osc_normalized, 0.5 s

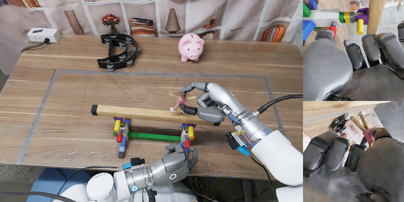R 416 -75 303, 13 86 -49, -99 14 0, 11, tips -33 -154 230, -33 -174 231, -9 -140 134, 11 -142 126, 27 -153 114. L 343 -102 127, 85 -30 -43, -5 -86 50, 32, tips -41 148 228, -40 188 228, -13 148 138, 9 151 137, 24 157 119. Camera 111 -3 786, 53 2 -85, 3 -100 0

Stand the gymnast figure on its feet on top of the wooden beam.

[0.021, 0.070, -0.063, 0.002, -0.011, 0.060, 1.00, 0.000, 0.000, 0.000, 0.000, 0.000, 0.000, 0.000, 0.000, 0.000, 0.000, 0.000, 0.000, 0.000, 0.000, 0.000, 0.000, 0.000, 0.000, 0.000, 0.000, 0.000, 0.28, 0.000, 0.000, 0.000, 0.000, 0.000, 0.000, 0.000, 0.000, 0.000, 0.000, 0.000, 0.000, 0.000, 0.000, 0.000]
